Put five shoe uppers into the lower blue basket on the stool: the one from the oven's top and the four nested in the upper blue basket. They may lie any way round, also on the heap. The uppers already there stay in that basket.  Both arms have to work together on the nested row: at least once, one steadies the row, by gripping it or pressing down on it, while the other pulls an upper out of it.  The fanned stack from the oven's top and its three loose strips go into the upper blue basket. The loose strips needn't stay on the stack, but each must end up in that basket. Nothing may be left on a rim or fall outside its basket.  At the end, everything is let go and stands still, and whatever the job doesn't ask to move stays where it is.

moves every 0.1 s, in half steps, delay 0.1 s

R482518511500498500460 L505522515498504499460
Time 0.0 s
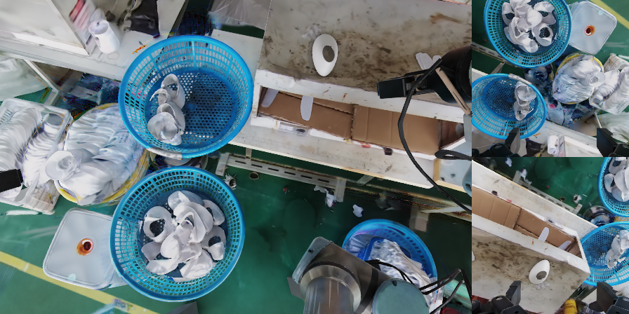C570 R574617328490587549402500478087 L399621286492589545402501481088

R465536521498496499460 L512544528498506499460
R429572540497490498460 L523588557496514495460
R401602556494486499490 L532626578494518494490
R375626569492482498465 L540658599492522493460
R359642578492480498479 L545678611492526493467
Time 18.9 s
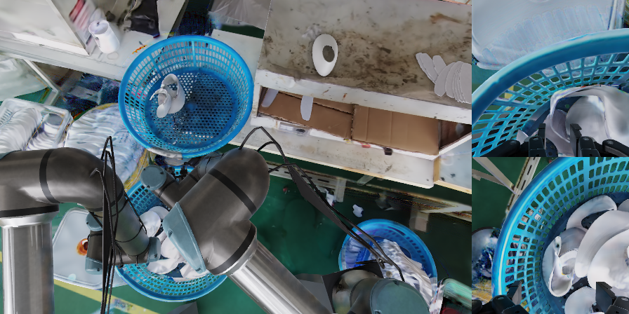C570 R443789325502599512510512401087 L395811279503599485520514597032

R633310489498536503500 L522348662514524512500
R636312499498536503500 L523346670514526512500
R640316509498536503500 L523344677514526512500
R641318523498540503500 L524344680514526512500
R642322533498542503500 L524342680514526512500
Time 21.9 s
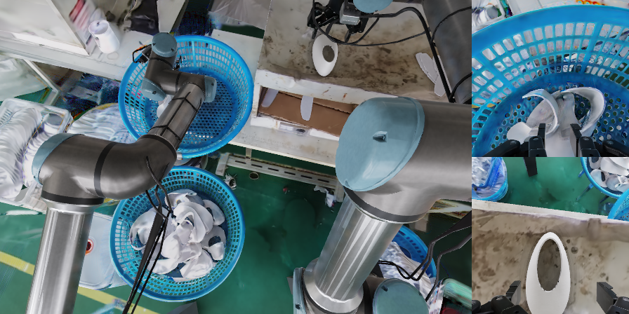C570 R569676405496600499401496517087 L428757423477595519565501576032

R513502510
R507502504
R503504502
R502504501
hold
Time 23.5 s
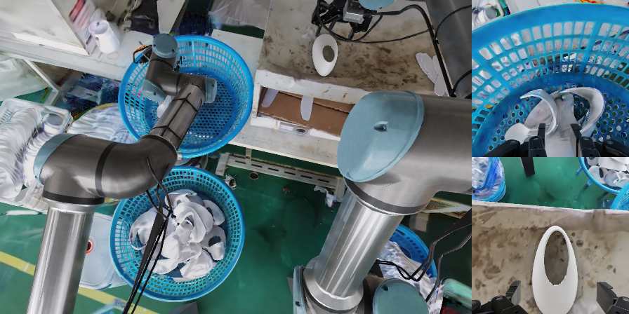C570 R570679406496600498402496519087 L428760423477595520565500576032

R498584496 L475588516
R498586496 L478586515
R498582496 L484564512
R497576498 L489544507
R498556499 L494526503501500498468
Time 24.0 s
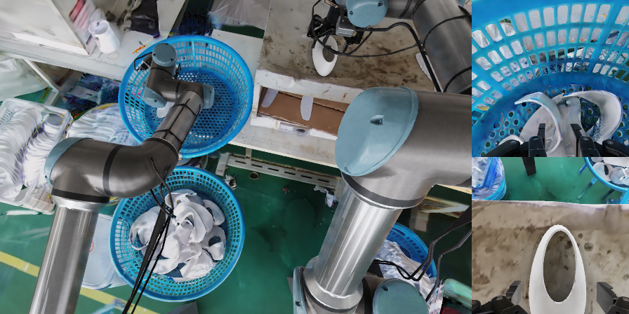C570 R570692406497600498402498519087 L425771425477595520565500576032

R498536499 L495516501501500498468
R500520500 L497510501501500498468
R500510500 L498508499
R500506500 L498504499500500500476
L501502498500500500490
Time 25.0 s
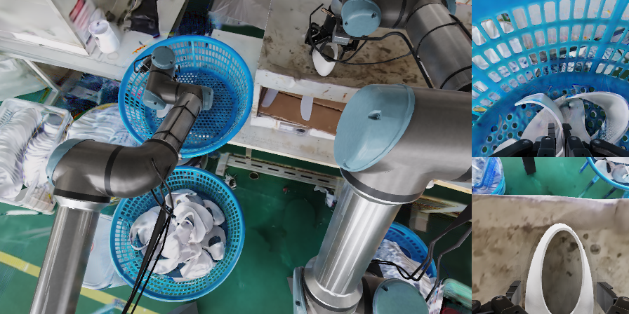C570 R570696406497600498402498519087 L424773426477595520565500576011

hold
R500498500500500500460
R500498500500500500460
R500498500500500500460
hold
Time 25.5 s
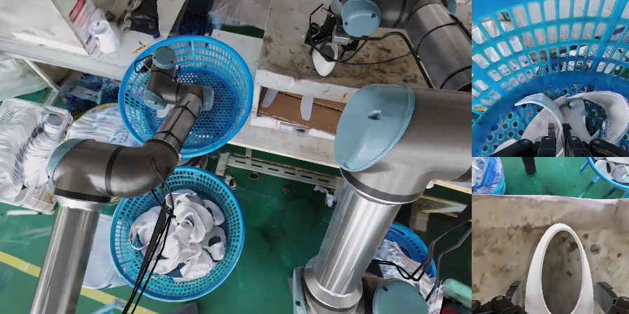C570 R570696406497600498402498519078 L424773425477595520565500576011

R500498500500500500460
R500500500500500500460
R500500500500500500460
R500500500500500500460
hold
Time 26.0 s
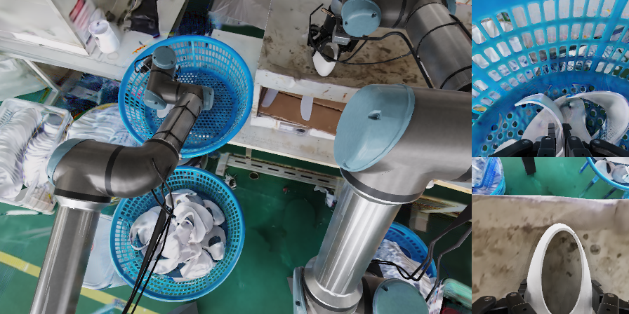C570 R570696406497600497402498519069 L424773426477595520565500576011

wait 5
R500480500 L498478499
R498460499 L498456499
R492432491 L498432499
R484410484 L499416497
R481406480 L499390497
R480410479 L499372497
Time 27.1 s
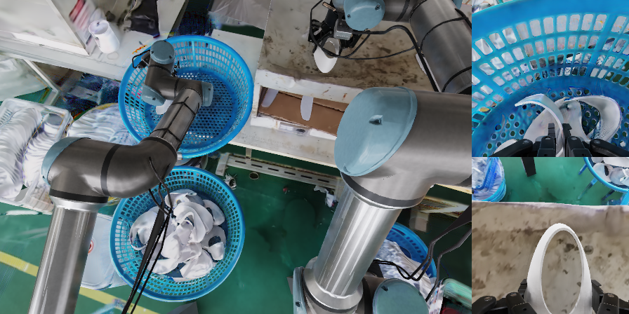C570 R569688404497600497402498519069 L424764426477595521565499576011

R484434484 L499350497
R490456490 L498334496
R494474494 L498350496
R498486496 L498370496
R499494497 L498412496
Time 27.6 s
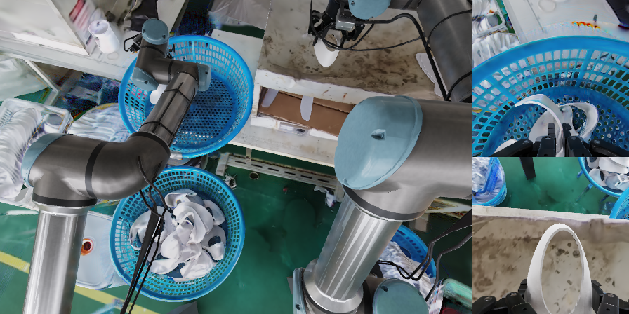C570 R567680403497600497402498519069 L424741426477595521565499576011

L498446496
L499472497
R500504500 L499486497
R500506500 L499496497
R499504502 L500500500
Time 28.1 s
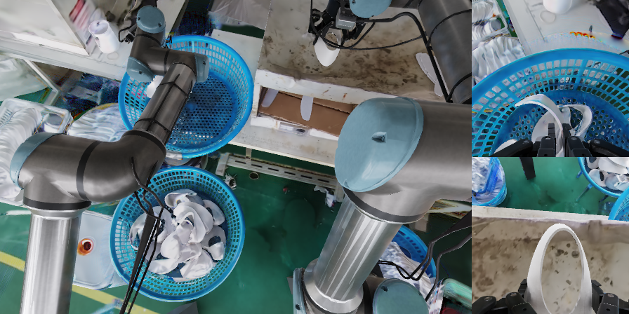C570 R567680402497600498402498519069 L424734426477595520565499576011

R500504500 L500506500
L500508500
L500508500
L500508500
L500508500
L500506500
hold
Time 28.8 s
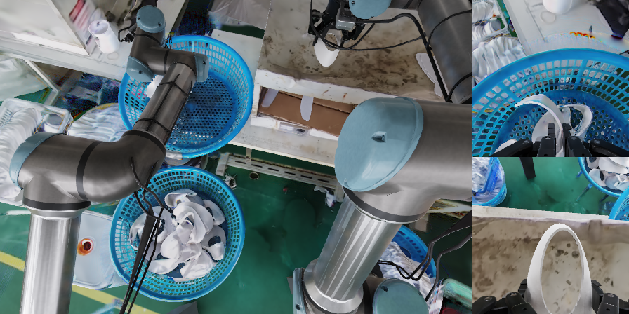C570 R567680402497600498402498519069 L424734426477595520565500576011

hold
hold
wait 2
R484498479501504498490 L497492473501500498490
R466496458503508499490 L494488446500498496490
R434494418505516499490 L487480394499498490490
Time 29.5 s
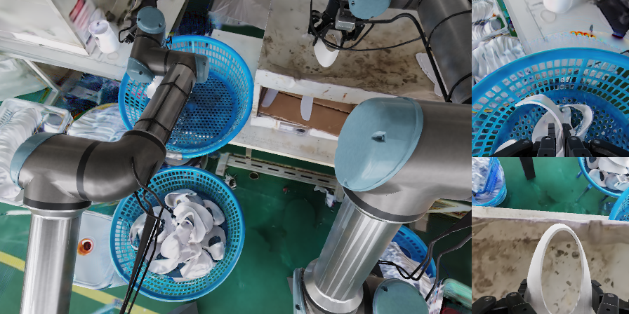C570 R566681401497600497402498520069 L424735424477595520565500576011

R406492386508522498490 L483470352498498487490
R380500360511528497490 L477466314498500483490
R363508341511530497490 L475462290497500482490
R351524334512532495490 L473466273498500480490
R345536331512532495490 L474472264498500480490
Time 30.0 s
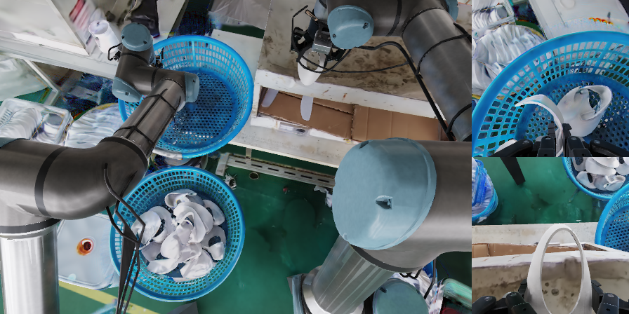C570 R549681382498600502405498532069 L421730400485597519565495576011

R342554336512534495490 L476488260496500479490
R339568342514536496490 L477504259496500479490
R339584351514540496490 L479528262496500479490
R339598358516544496490 L480548265497500477490
R342614369516544496490 L485572273497498477490
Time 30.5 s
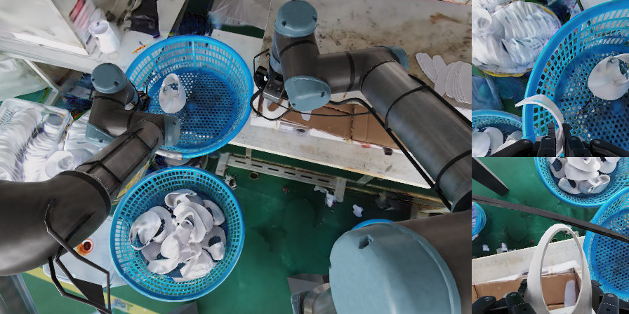C570 R525691359502600508413498549069 L417731364495598517564490576011

R345626377516544496490 L488592279497498477490
R348638388516542496490 L491612290496498479490
R348650395515542497490 L493626298496500479490
R351656401514540496490 L495638304496500479490
R351662406514538496490 L497646307496500479490
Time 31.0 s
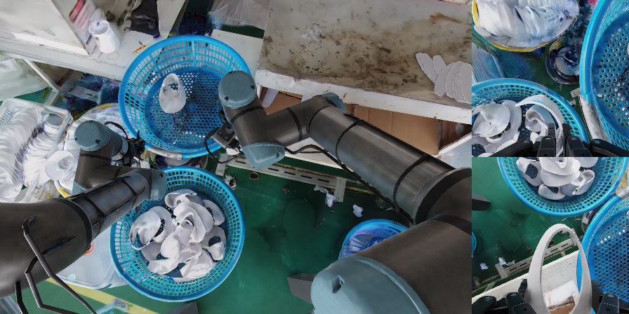C570 R501711341507599515426495567069 L416747333506599515562484577011

R352666413514538496490 L498650310496500479490
R352670420514538496490 L498650310496500479490
R352674429514540496490 L500652311496500479490
R350676440516540496490 L500652311495500481490
R351682450516540496490 L500652311495500481490
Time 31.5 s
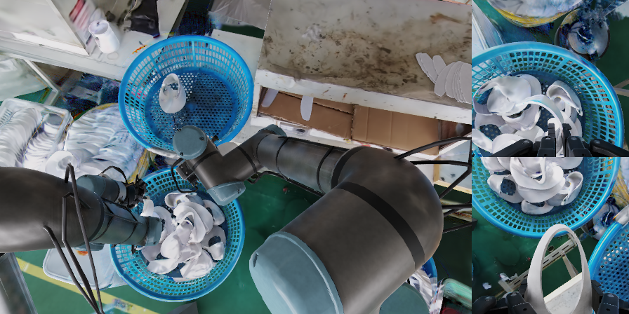C570 R481734330512597519439492579068 L415768308516598513560480577011

R352684457515538497490 L501650312495500481490
R354688470514538496490 L501650312495500481490
R354690477514536496490 L501650312496500479490
R356692489514536496490 L502650335497500482490
R357694497514536496490 L502652359497498485490
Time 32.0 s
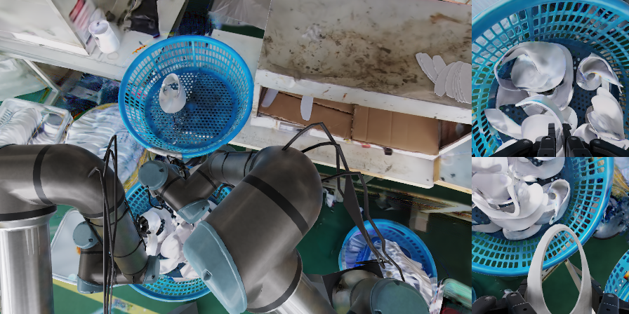C570 R456764325519595524458486590068 L415794277527596511558475578011

R360696503514536496490 L503646403499498490490
R362696509514538496490 L502642439499500493490
R362696511514538496490 L501622466
R363696514514538496490 L501606482
R376698512511534497490 L500574491
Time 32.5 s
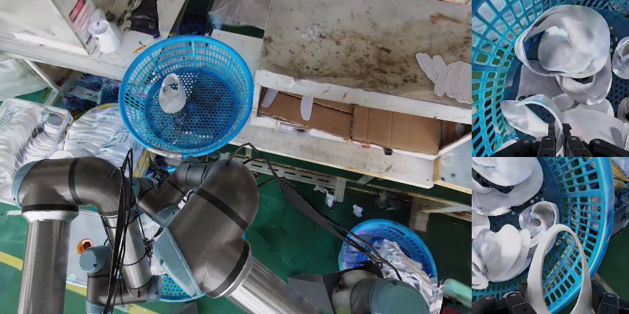C570 R435794326526593526476481595068 L415815266531595510556473578011

R390698511511530497490 L500546496
R424682507508520498490 L501526498
R452666503505514499490 L501512498
R477638501503508499490 L501506498
R489614499
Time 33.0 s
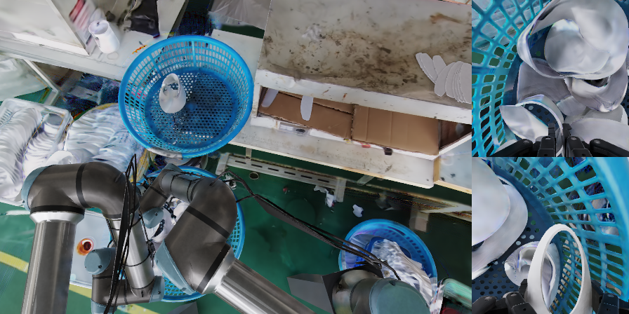C570 R422821327530592526488477596068 L415820265531594510556473578011

R496578500
R498548499
R498526499
R500512500
R500506500
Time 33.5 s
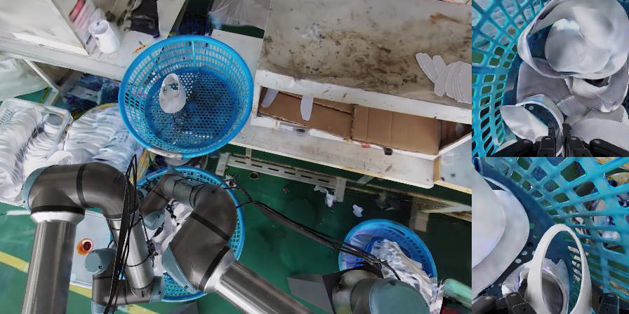C570 R421830327531592526488477597068 L415821265531594510556473578011

hold
hold
hold
hold
hold
R498498499500500500515 L500500500500500500524
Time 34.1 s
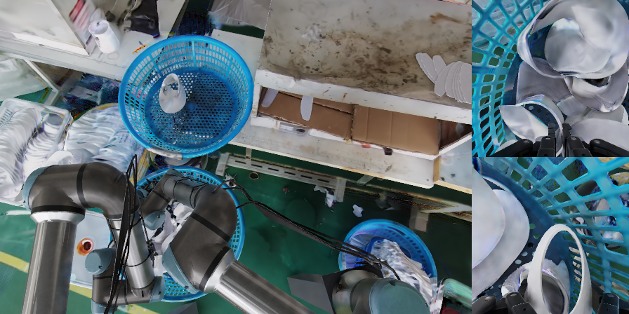C570 R422831327531592526488477597068 L415821265531594510556473578011

R498498499500500500515 L499500502500500500524
R498498499500498500515 L499500502500500500524
R500498500500498500515 L499500502500500500524
R500498500500500500515 L499500502500500500522
L499498502502500501505
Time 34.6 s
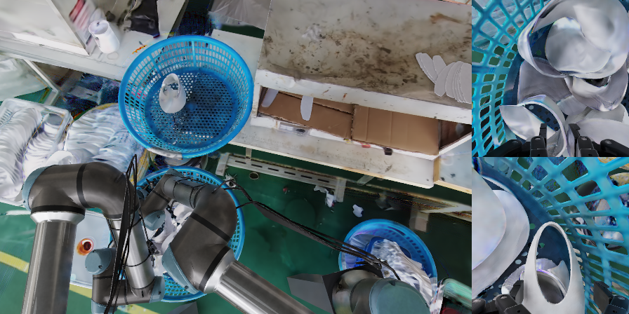C570 R422831327531592526488477597083 L415821265531594510556473578035

hold
hold
hold
hold
hold
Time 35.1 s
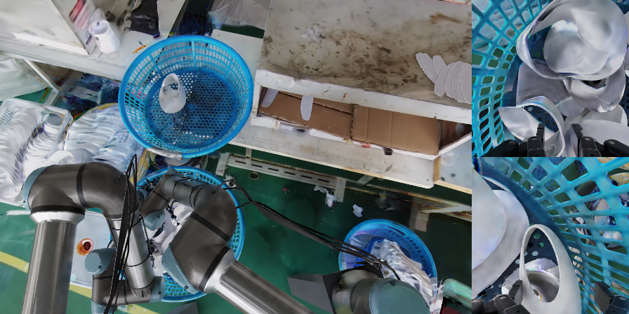C570 R421831327531592526488477597083 L415820266531594511556473578034

L502502497
hold
hold
hold
R500474500
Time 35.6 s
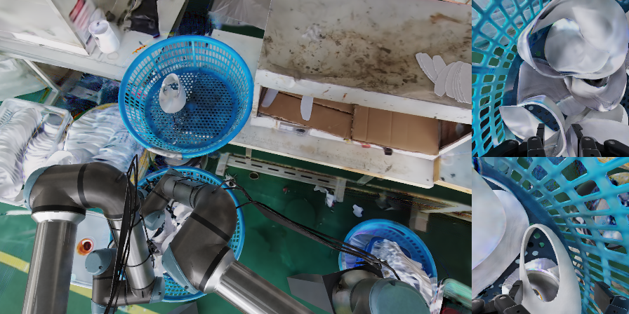C570 R421831327531592526488477597083 L415820265531595511556473578034

R500446500
R504404500 L495476497
R509370500 L492450491
R545358502499494502500 L490418506
R583358504496490502500 L490394522
R629360504495484501500 L496380567501502503500
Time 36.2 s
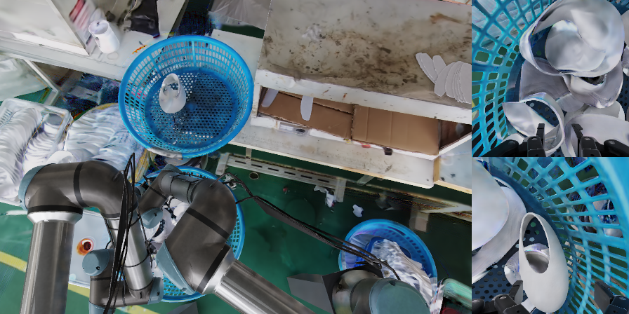C570 R424814327530592526487477596083 L415814265531595510556473578034

R664364504494482503500 L504370606502502504500
R687364503493478505500 L509364641503504506500
R700364504493478505500 L514358665503504506500
R708364503491476504500 L515354679503504506500
R710364503491476504500 L517352685503504506500
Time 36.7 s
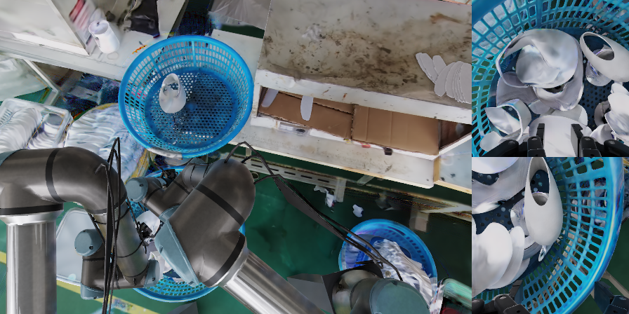C570 R450794329526593525478480595083 L415795283529595511558474577034

R711364501491476504500 L517350692505506507500
R712364504491476504500 L517350692507508508500
R712364504491478504500 L517348692509510512500
R711364505493478505500 L517348692512514516500
R712366508492478507500 L519348693512514519500
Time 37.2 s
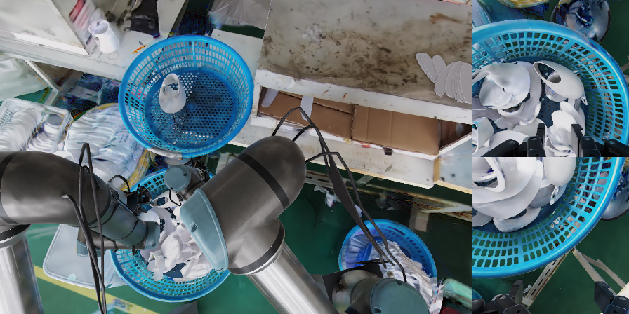C570 R482773330521595524467484593083 L418773312525596512562475574034

R711366510492478507500 L518348694513516521500
R711366514492476507500 L520356698513516521500
R710368516491476504500 L522362704513518521500
R709368518491476504500 L527382711515518522500
R709368520491474504500 L531400720514520524500
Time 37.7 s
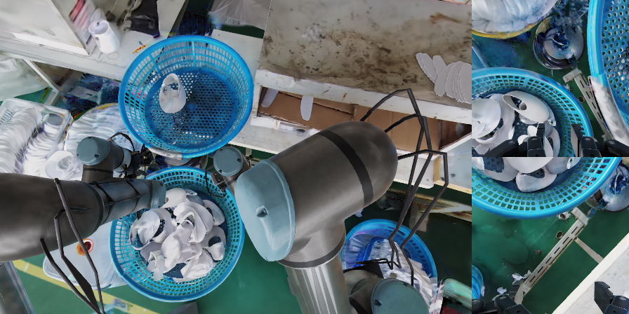C570 R514753332516596521456488589083 L421753341515597517571477567034

R708368522490472506500 L536432728519524531500
R710370523490472506500 L540458732522530538500
R710370528490472506500 L543496732525532542500
R709370529490472506500 L547520732526534543500
R710370532490470506500 L549544728525534542500
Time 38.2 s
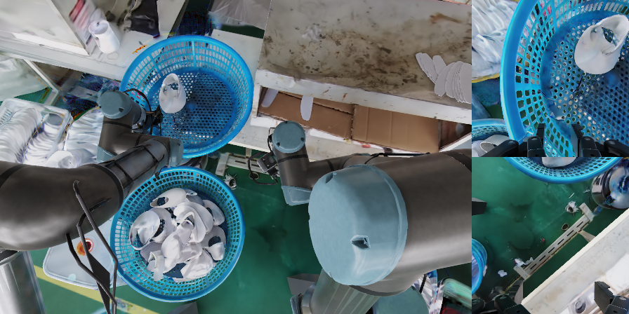C570 R546732337510598518444491582083 L426746376501597526583485554034

R709370534490470506500 L551558725525534542500
R708370536490470506500 L552568723525532542500
R708370538490472506500 L553572721525532542500
R709370541490472506500 L552572712523530541500
R709368541490472506500 L549570701522528538500
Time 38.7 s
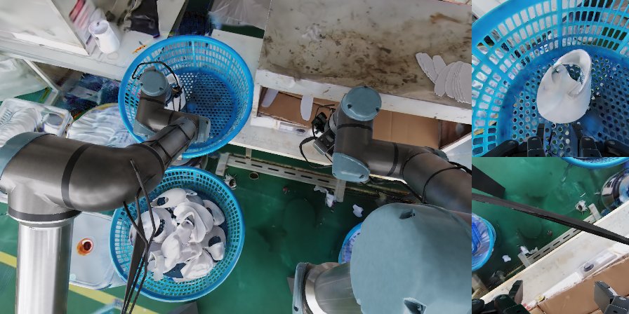C570 R577713343505599513432494573083 L434755410486591539593498537034

R712372545487470506500 L540558668517524531500
R712374547487468506500 L533548636514520524500
R715386556486464508500 L522532591509514517500
R718396562486462508500 L512518555506508510500
R721418573486466508500 L506510529503504506500
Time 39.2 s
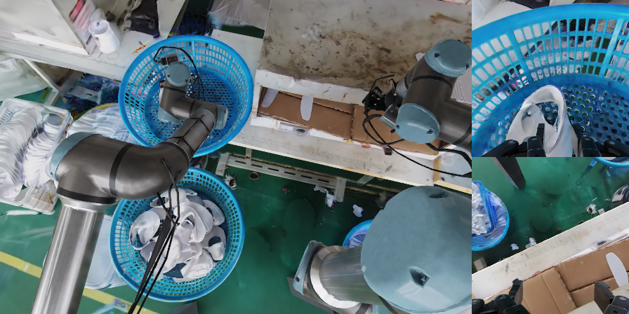C570 R609694351500600507421496561083 L439763431478585548596509527034

R722432583489468507500 L503504515
R724454596490472506500 L501502507
R724470605490474506500
R712490609490474506500
R702506611490474506500
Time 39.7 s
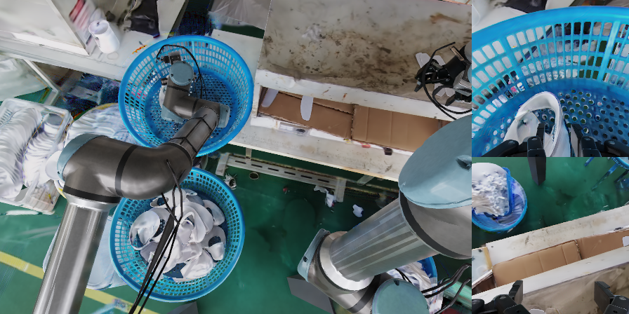C570 R639686363497600501413497550083 L439764433477584549596510527034

R667516595491478504500
R635520582493482505500
R591518554494488503500
R555514533496492502500
R530510517
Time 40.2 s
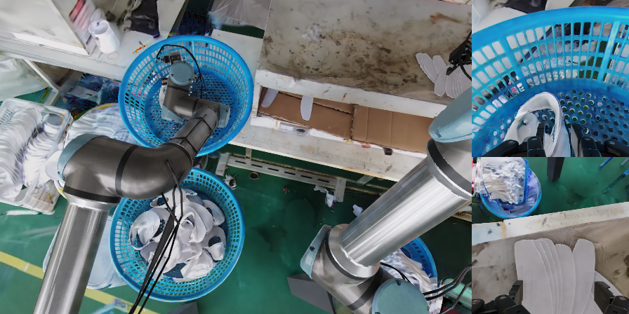C570 R663687377495600496408496540083 L439764433477584549596510527034

R514506508
R507506504
R503504502
R502504501
hold
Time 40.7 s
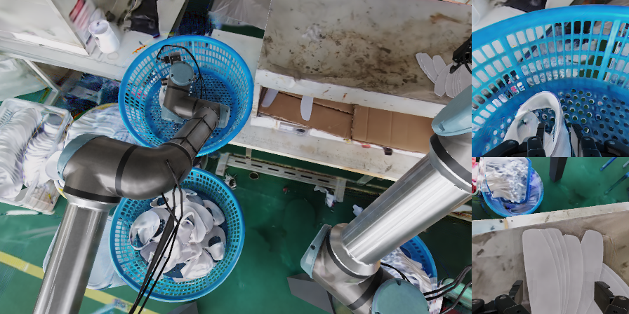C570 R665688378494600496408496539083 L439764433477584549596510527034

L502496501
L502496501
hold
hold
hold
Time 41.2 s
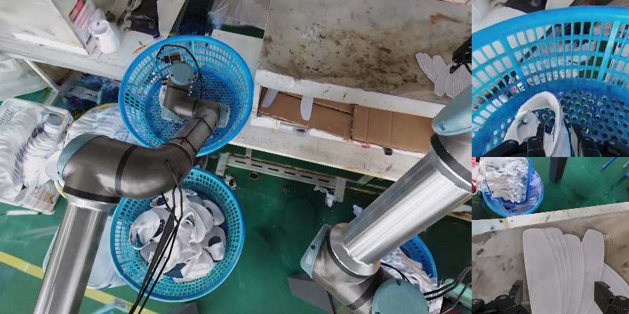C570 R665688378494600496408496539083 L439764433477584549596510527034

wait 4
R502512501 L498518512507500499500
R502528504 L500534525514498496500
R502542504498502499500 L495550536514498496500
R504552505 L492564542511498497500
R500542504 L488564541508498498500
R495526504 L484564539
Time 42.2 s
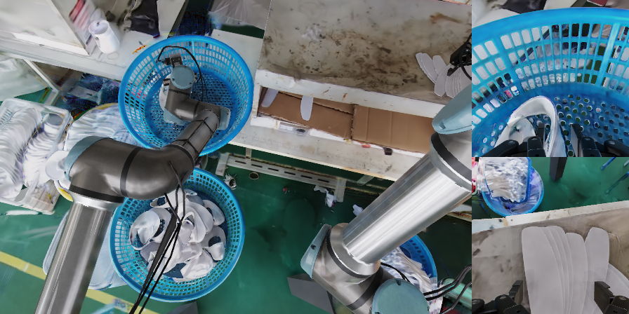C570 R666693379495600496408497539083 L440769438478582554596507528034

R490512506499500502489 L487548527
R488504505499500502489 L488534516
R487500506499500502482 L492522509500500500466
R487496506499500502482 L494514503499500502466
R490498506499500502488 L495510501499500502466
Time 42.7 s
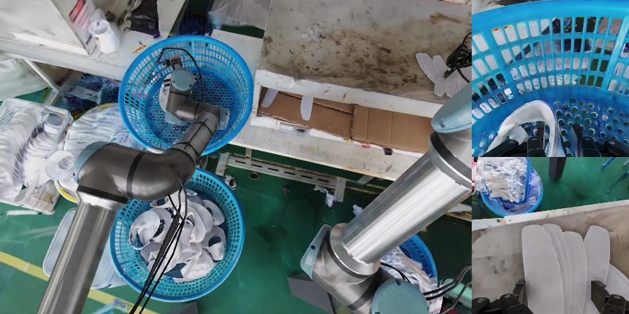C570 R664694379494600495408497540072 L438774441478581555596507528034

R493502505500500500493 L496508500
R496506502 L497504498500500500473
R497508501 L498502499500500500488
R497508501 L499478497498500499491
R497506501 L501456498500500500493
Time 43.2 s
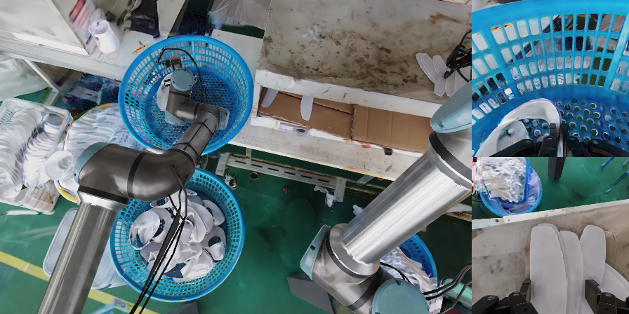C570 R664694380494600495408497540065 L438775441478581555596507528007

R500502500500500500481 L501430498498500499493
R500500500499500502481 L502404501500500500493
R500500500499500502481 L503380502
R500500500 L503362502
R502500501500500500489 L502342501
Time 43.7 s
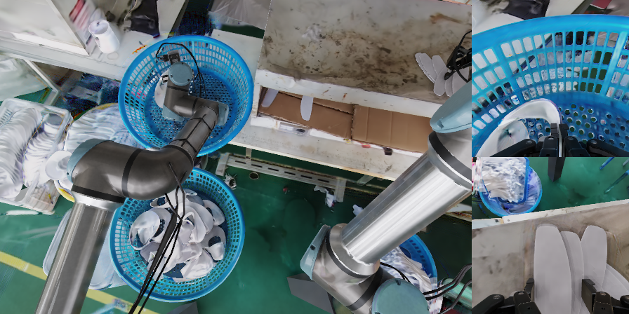C570 R664694380494600495408496540057 L438764441478581554596507528005

R502500501500500500489 L502326501
R501480498500500500489 L502342501
R501460498 L503362499
R492434491 L503402499
R486408485 L503436499
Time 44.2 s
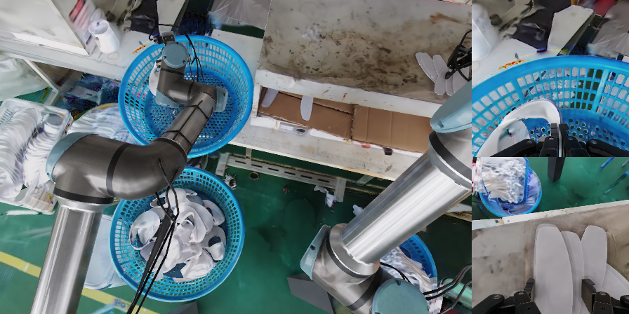C570 R664692380494600495408496540057 L438742441478581554596508528005

R481404480 L503462499
R478408478 L503478499
R482432483 L502486501
R488454489 L502494501
R492474493
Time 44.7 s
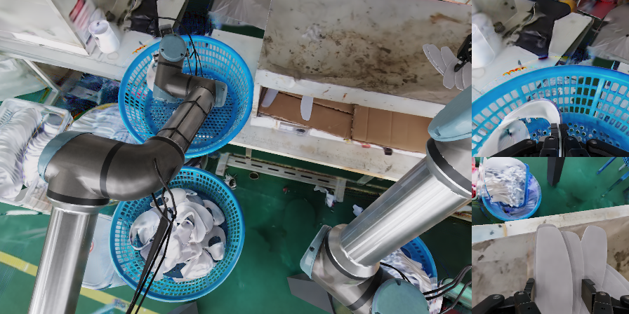C570 R661680377494600495408496540057 L438737441478581554596507528005

R495484497 L502504501
R497490498 L502506501
R498494499 L502506501
R497496501 L500506500
R499498502 L500506500
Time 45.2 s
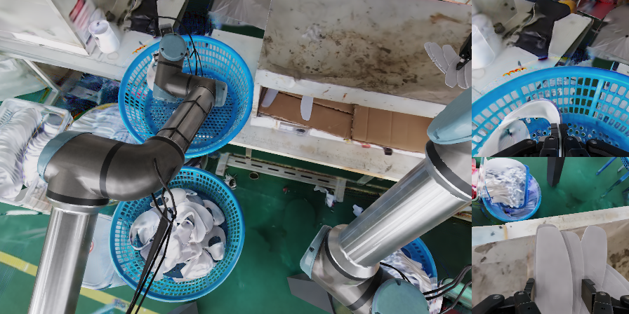C570 R661678376494600495408496540057 L438736441478581554596507528005

L500506500
hold
hold
hold
hold
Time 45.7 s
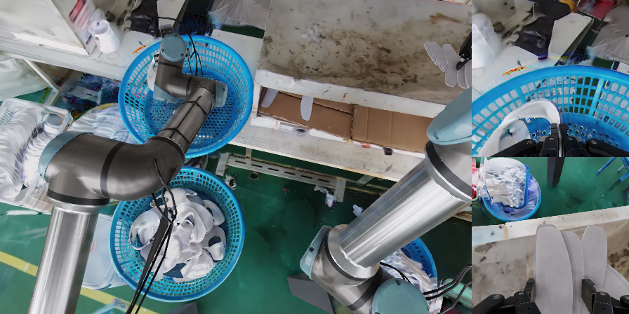C570 R661677377494600495408496540057 L438738441478581554596507528005

hold
R474498492 L497494473
R449496485 L495492449499502497496
R397494471 L489484402499502495496
R355488459 L486474363499504493496
R318490451 L482470326498504492496
R293490447 L478468301498504492496
R278494445 L475466285499504490496
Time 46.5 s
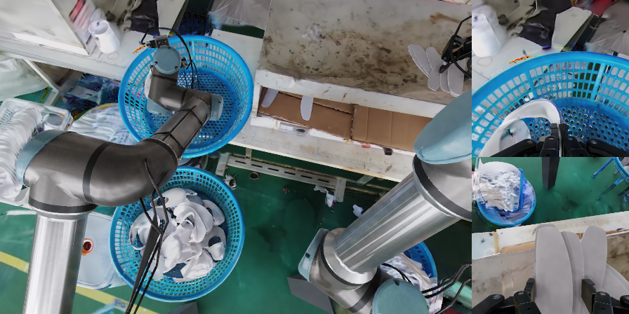C570 R642676372494600495408496540057 L436735423481582554596505527005

R272498444 L476466277499504490496
R268504446 L475466274499504490496
R266508447 L474466271497504489496
R265514451500498500490 L475476269497506489496
R264518453500496500490 L478484269497506489496
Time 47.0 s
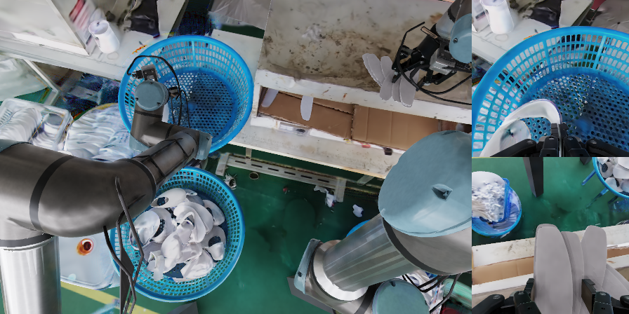C570 R607676364494600495408496540057 L432731390487584553597500525004

R265524456500494500490 L481502271497506489496
R264528457500492500490 L483516272496506486496
R264534462500492500490 L487540276496506486496
R265540465502492501490 L490558280495506485496
R266546470502492501490 L494590296496508484496
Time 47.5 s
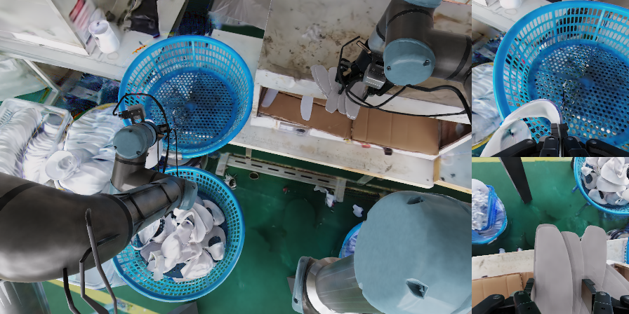C570 R571680359494600495407496537057 L430733356494585552597494521004

R267550473503492499490 L495616311494508483496
R268558478501492498490 L495648343495510481496
R270566484500492500490 L496672366493510480496
R273576495500492500490 L494692393493510480496
R274582505500492500490 L493704411493510480496
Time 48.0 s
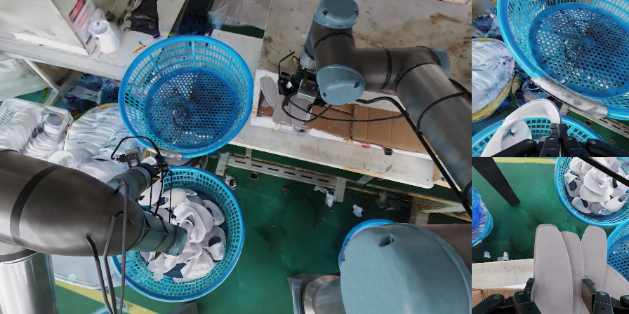C570 R536689356495600496406496533057 L429754332505587549597485517004

R279592519502490501490 L494712421493510480496
R283602528503486499490 L494716430495508481496
R292612542503480499490 L495716440497508482496
R298620551504472500490 L495714449497506485496
R309630564505468499490 L496690463497504489496
